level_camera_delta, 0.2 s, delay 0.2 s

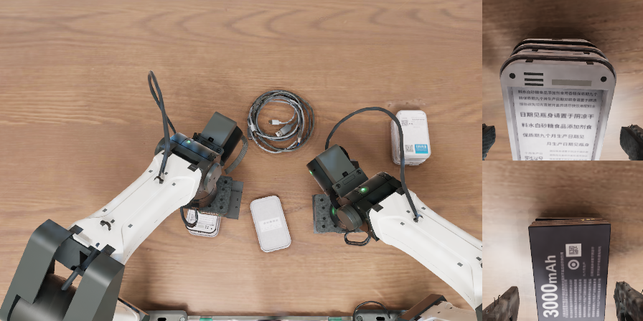R 166 850 181, 0 99 14, 100 0 3, 63. L -83 829 201, 0 100 0, 99 0 -15, 79. Camera 890, -2 95 33, 100 2 0

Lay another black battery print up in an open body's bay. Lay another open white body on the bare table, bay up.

R501504499498498499499 L500502500499501501501
